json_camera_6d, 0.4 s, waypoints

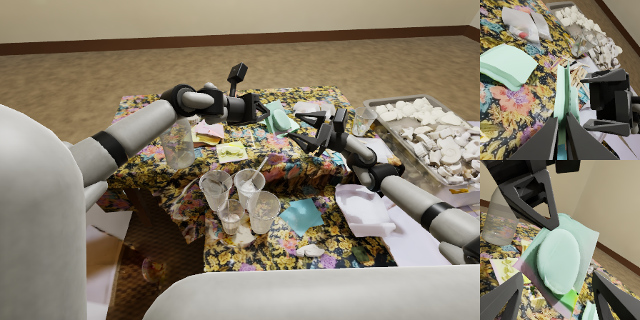R 150 -94 643, -92 -37 14, 39 -86 32, 61. L 68 -125 630, 80 -4 60, 60 0 -80, 6. Base. Camera 631, 1 -69 -72
{"right": {"position": [0.150, -0.094, 0.643], "rotation": [0.000, -0.350, -0.937, 0.391, -0.862, 0.322], "gripper": 0.061}, "left": {"position": [0.068, -0.125, 0.630], "rotation": [-0.034, -0.999, -0.027, 0.604, 0.001, -0.797], "gripper": 0.006}, "base": [0.000, 0.000, 0.000]}

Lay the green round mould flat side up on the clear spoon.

{"right": {"position": [0.190, -0.079, 0.637], "rotation": [-0.112, -0.515, -0.850, 0.501, -0.768, 0.399], "gripper": 0.061}, "left": {"position": [0.067, -0.120, 0.635], "rotation": [0.171, -0.965, -0.199, 0.620, 0.263, -0.739], "gripper": 0.001}, "base": [0.000, 0.000, 0.000]}
